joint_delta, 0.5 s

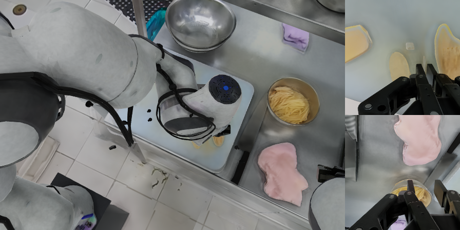R joints -12 -44 14 -168 28 141 -41, 375 -279 244, 33 13 -93, -34 94 0, 34. L joints 6 17 -39 -141 23 153 104, 389 19 46, 0 1 -100, 39 -92 0, 10. Camera 127 11 876, 31 15 -94, 44 -90 0

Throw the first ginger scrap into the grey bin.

R500500500500500500500501 L551428452472423483539490
